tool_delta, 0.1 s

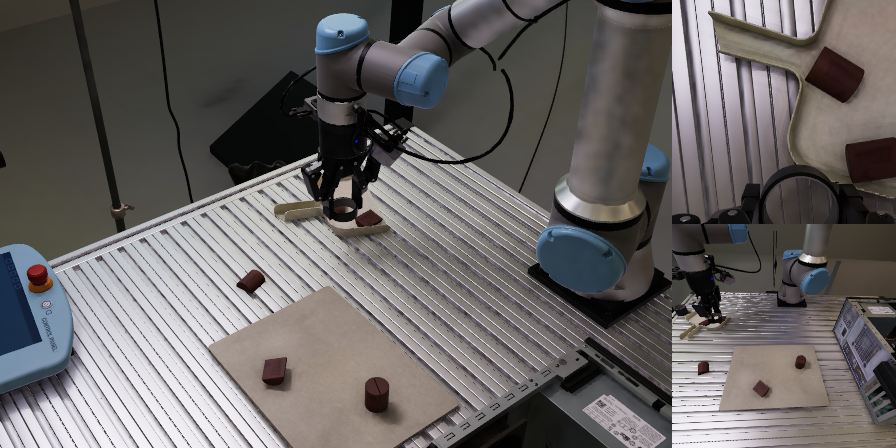R 9 813 1089, 0 100 0, 87 0 50, 47. Camera 891, 0 62 79, 100 0 0

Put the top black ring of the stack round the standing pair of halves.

R396457496500500518460
